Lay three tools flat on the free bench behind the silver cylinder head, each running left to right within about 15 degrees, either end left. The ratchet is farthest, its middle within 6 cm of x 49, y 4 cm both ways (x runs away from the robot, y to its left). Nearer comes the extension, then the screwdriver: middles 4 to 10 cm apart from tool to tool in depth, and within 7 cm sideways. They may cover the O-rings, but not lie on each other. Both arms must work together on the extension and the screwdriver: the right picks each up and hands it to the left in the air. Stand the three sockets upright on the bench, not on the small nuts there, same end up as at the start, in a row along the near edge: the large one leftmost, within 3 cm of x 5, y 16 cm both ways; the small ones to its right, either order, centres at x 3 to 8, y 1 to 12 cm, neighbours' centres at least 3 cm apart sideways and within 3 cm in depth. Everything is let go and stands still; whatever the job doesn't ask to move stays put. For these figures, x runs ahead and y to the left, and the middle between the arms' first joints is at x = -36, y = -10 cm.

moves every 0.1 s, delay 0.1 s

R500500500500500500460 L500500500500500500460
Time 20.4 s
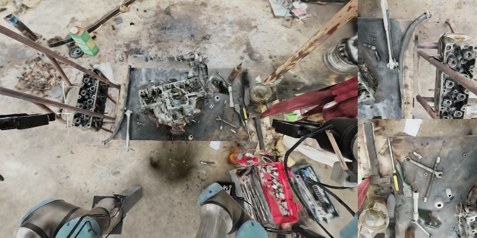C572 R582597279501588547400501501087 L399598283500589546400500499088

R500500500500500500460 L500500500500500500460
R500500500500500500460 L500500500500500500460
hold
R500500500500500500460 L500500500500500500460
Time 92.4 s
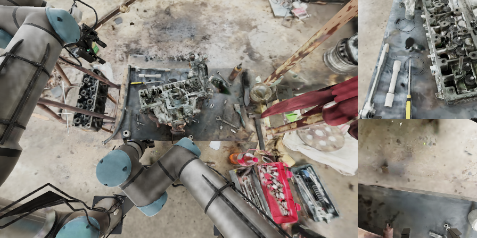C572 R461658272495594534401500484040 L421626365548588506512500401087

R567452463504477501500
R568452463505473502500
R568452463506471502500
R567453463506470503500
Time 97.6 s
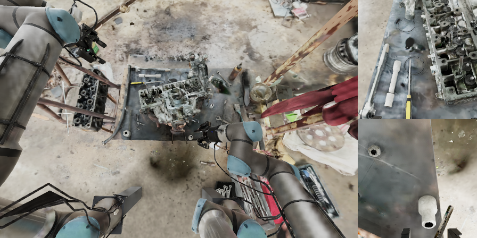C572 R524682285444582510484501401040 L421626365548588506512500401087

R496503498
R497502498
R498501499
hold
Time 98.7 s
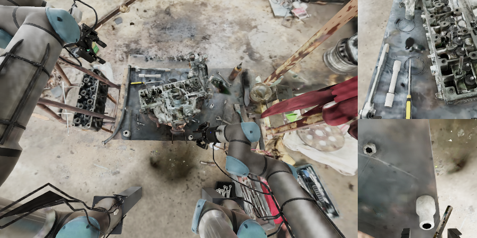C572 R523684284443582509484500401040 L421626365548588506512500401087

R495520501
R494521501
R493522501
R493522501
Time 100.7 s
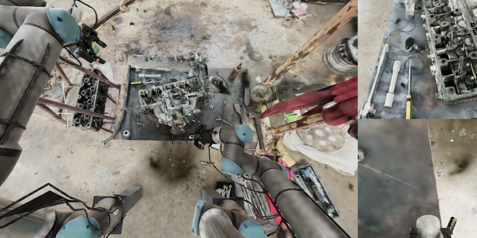C572 R521689284444582511482500402025 L421626365548588506512500401087

R464443471500527500490
R450444469500529500490
R441447473500530500490
R434449477501531500490
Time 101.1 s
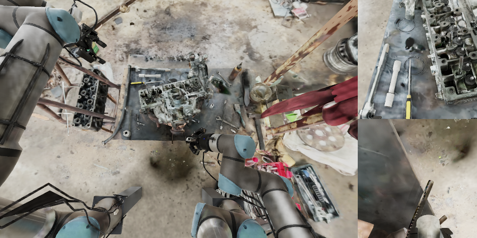C572 R513676278447582521462500408025 L421626365548588506512500401087

R430449483501531501490
R427450487501532501490
R431452493501529501490
R436455497501527501490
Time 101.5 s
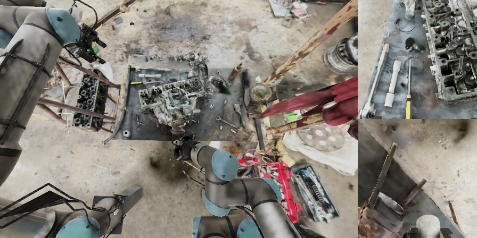C572 R497665273455583534440500420025 L421626365548588506512500401087

R447463500501522501490
R456469501501518501490
R468477502501513501490
R477484502501509501490
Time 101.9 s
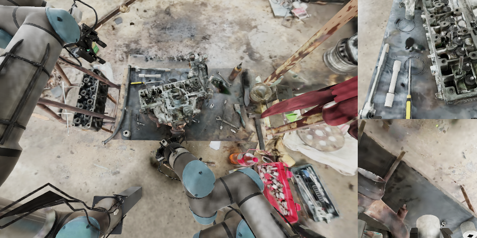C572 R484656272462583542425500434025 L421626365548588506512500401087

R486489502501506500490
R492493501501504500490
R496496501
R498497501
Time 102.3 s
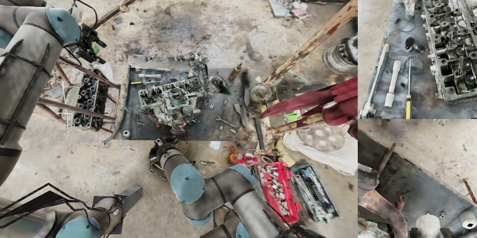C572 R480653273465582545421500438025 L421626365548588506512500401087

R499498501
R500498501
hold
hold
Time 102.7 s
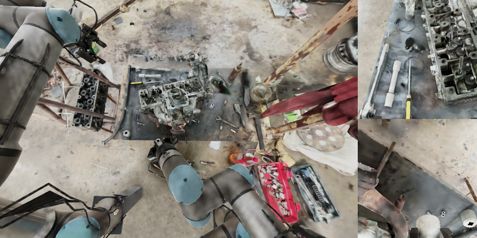C572 R479652273465582545421500439025 L421626365548588506512500401087

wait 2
R498501503
R493507509499504500490
R484515518497509499490
R473528527496514499490
R461540534496519498490
R450553538497523498490
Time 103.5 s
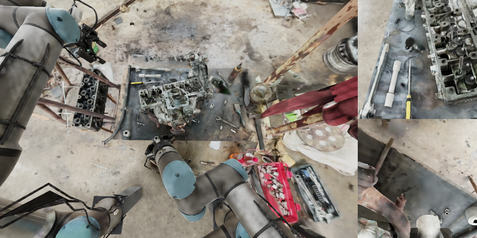C572 R476655277469583546417500444025 L421626365548588506512500401087

R441565537498526498490
R436575533500528499490
R435580525502527500490
R438580517504525501490
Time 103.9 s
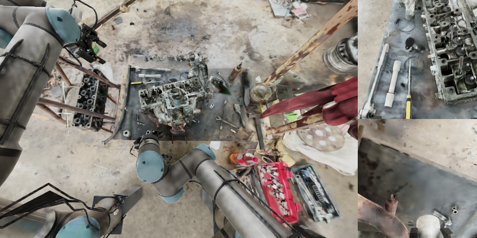C572 R463669286480584550407500463025 L421626365548588506512500401087

R447572510504521501490
R460557504504516501490
R474539501503510501490
R485524500502506500490
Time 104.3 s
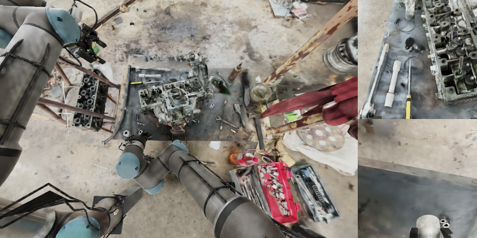C572 R450686289489583555402500480025 L421626365548588506512500401087

R492513499
R496507499
R498504499
R499503499
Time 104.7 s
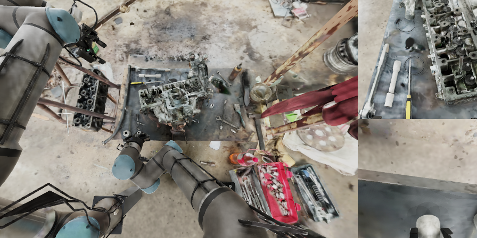C572 R447690290491582557401500484025 L421626365548588506512500401087

R500502499
hold
hold
hold
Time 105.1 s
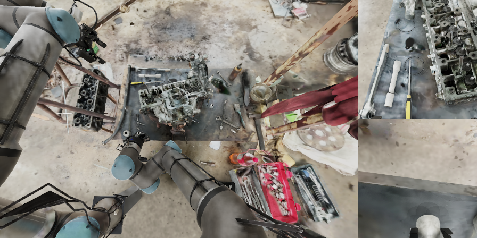C572 R447690289491582557401501484025 L421626365548588506512500401087

hold
R501504500
R501509500
R501512500
R501513500
R500511500
R500509500
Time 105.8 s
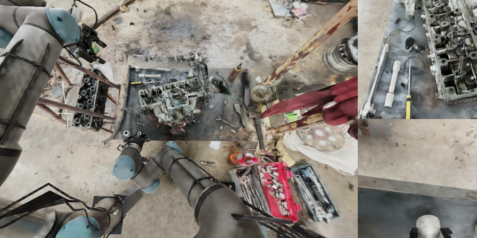C572 R447693289491582557401501484025 L421626365548588506512500401087

R500506500499500500514
R500504500499500500514
R500502500500500500514
R501501501500500500514
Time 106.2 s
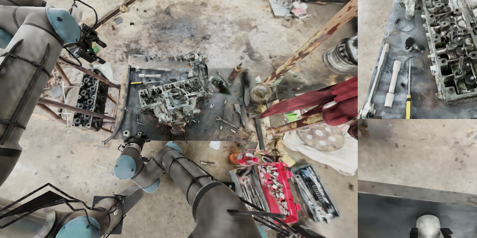C572 R447694289491582557401500484025 L421626365548588506512500401087

R501494501500500500514
R501487501
R502471500
R502455499
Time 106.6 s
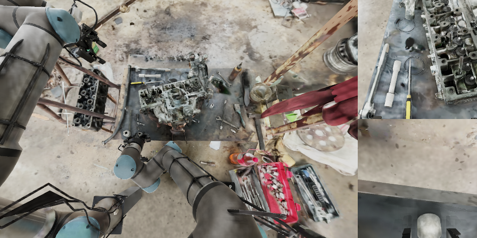C572 R447694289491582556401501484038 L421626365548588506512500401087

R517444494
R532436490
R550437486
R563439484
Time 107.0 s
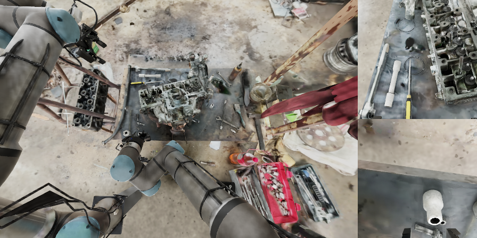C572 R450682288491582557401501484038 L421626365548588506512500401087

R571442484
R557457488
R559459489
R562459490
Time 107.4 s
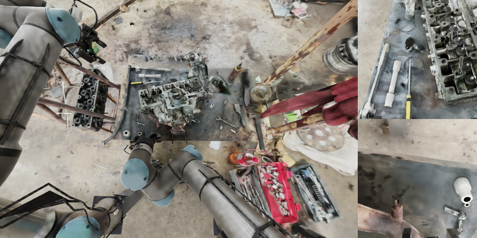C572 R466668285491582557401500484038 L421626365548588506512500401087

R569456490
R575452491
R578451491
R560462493
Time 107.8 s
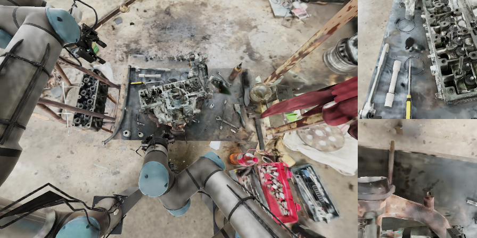C572 R481658283491582556401500484038 L421626365548588506512500401087

R561462493500498500500
R563461494499497500500
R569457494497490500500
R574453494495483499500
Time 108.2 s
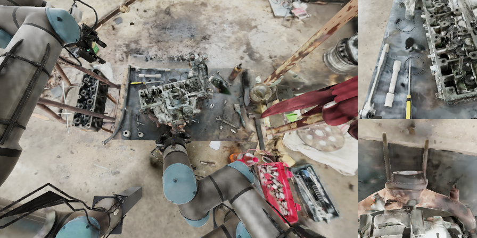C572 R497648282491582556401500483038 L421626365548588506512500401087

R577451494493477498500
R559462495495480499500
R559460496495478499500
R554462496495478499500
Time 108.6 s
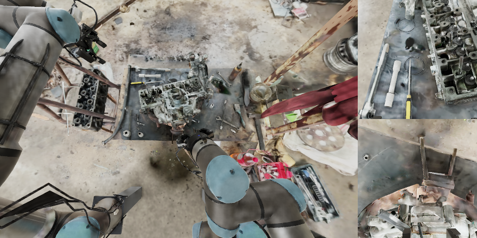C572 R515637281484585549405500468038 L421626365548588506512500401087

R555462497495478498500
R549466497496480498500
R542470498496483498500
R531477498498487499500
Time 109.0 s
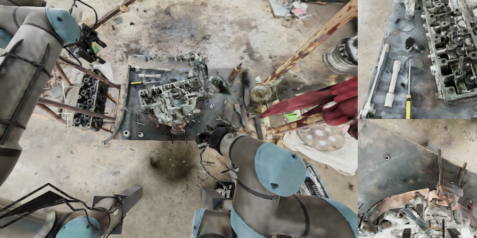C572 R528629281477588542413500451038 L421626365548588506512500401087

R522483498498491499500
R513489499499494499500
R507493499500497499500
R503496499
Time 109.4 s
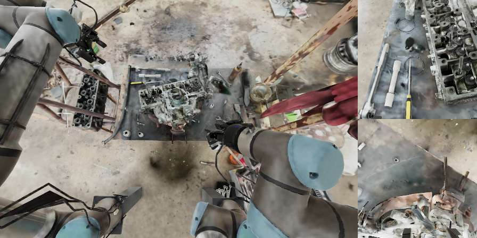C572 R534625280474589538417500444038 L421626365548588506512500401087

R501498500
R501498500
hold
hold
hold
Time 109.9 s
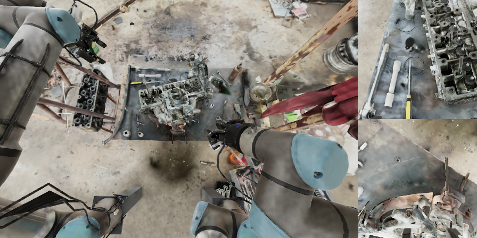C572 R534624280474589538418500443038 L421626365548588506512500401087

hold
R501501503
R504505512499498500500
R509512527498495499500
R516521544498492498500
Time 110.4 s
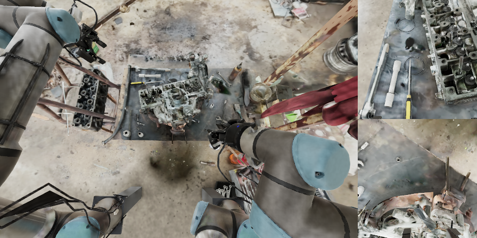C572 R535624281474589538418501443038 L421626365548588506512500401087

R522533561497489497500
R528546574497486496500
R532561584496484495500
R535576589496482495500
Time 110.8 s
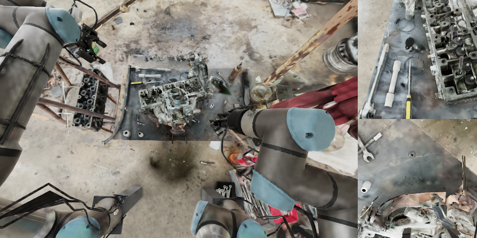C572 R540631294473590534423501436038 L421626365548588506512500401087

R536589590496481495500
R528573568496485497500
R527580564497485497500
R525586558497485498500
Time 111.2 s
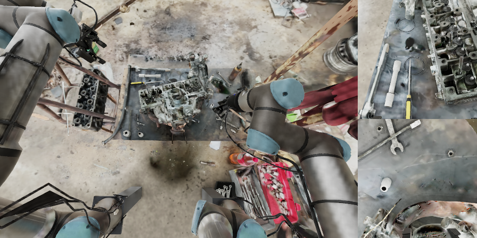C572 R548649314472592527433502425038 L421626365548588506512500401087

R525593555497485498500
R523594549497486498500
R519585540497488498500
R514566529498491499500
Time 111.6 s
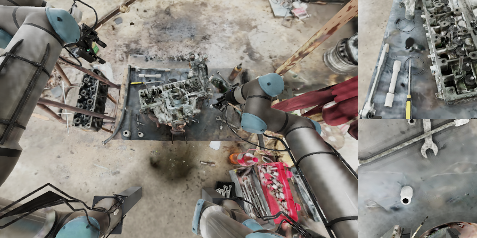C572 R554669328471593521443501418038 L421626365548588506512500401087

R509545518498494499500
R505527510499496500500
R502515505
R501508502
